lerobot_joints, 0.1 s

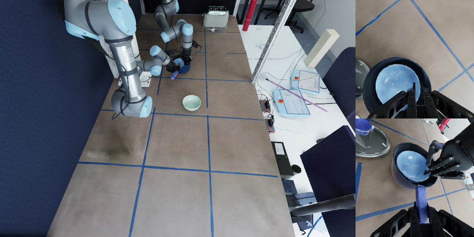R joints 10 -59 98 -64 66 -4, 356 -6 67, 52 28 -81, 85 -18 49, 28. L joints -30 -131 -93 -88 -111 -120, 416 96 72, -1 1 -100, 78 -63 -1, 16. Camera 427 -1131 987, -4 58 -82, 100 6 -1
{"right_j1.pos": 9.7, "right_j2.pos": -58.6, "right_j3.pos": 98.2, "right_j4.pos": -63.8, "right_j5.pos": 65.9, "right_j6.pos": -4.4, "right_grip.pos": 32, "left_j1.pos": -30.4, "left_j2.pos": -130.7, "left_j3.pos": -93.5, "left_j4.pos": -87.9, "left_j5.pos": -110.6, "left_j6.pos": -120.2, "left_grip.pos": 18}

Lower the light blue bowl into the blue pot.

{"right_j1.pos": 9.7, "right_j2.pos": -58.6, "right_j3.pos": 98.2, "right_j4.pos": -63.8, "right_j5.pos": 65.9, "right_j6.pos": -4.4, "right_grip.pos": 0, "left_j1.pos": -31.0, "left_j2.pos": -130.7, "left_j3.pos": -94.8, "left_j4.pos": -87.0, "left_j5.pos": -111.0, "left_j6.pos": -120.0, "left_grip.pos": 22}
